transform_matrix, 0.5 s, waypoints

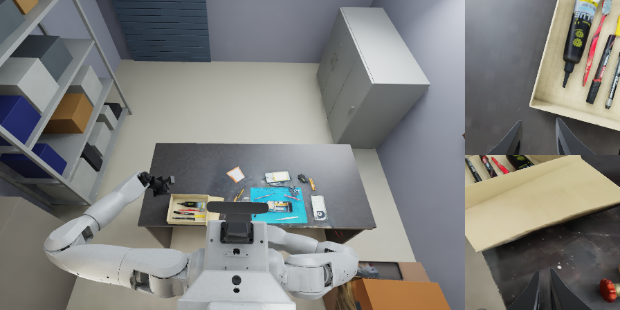R 365 48 21, 48 74 -46, 83 -55 -1, 9. L 488 390 130, 11 -40 -91, -97 -25 -1, 29. Camera -118 12 1424, 55 1 -83, 1 -100 0
right matrix: 0.263 0.835 0.483 0.365 0.379 -0.550 0.744 0.048 0.887 -0.013 -0.461 0.021; gripper: 0.009
left matrix: 0.223 -0.969 0.110 0.488 -0.880 -0.248 -0.404 0.390 0.419 -0.007 -0.908 0.130; gripper: 0.029

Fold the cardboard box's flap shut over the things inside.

right matrix: 0.258 0.839 0.479 0.387 0.382 -0.544 0.747 0.080 0.887 -0.010 -0.461 0.037; gripper: 0.010
left matrix: 0.223 -0.969 0.102 0.488 -0.884 -0.245 -0.397 0.390 0.410 -0.002 -0.912 0.130; gripper: 0.030
